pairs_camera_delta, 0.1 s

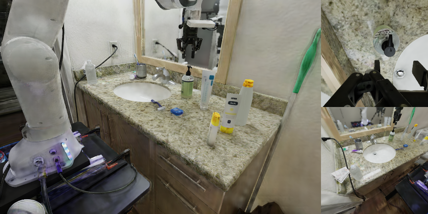R 150 -272 904, -1 90 43, -94 13 -30, 54. Camera 379, 2 -90 -44

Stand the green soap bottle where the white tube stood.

position x=+4 y=+27 z=+9 rotation rx=+0.0 ry=-1.8 rz=-0.8 grip=-1
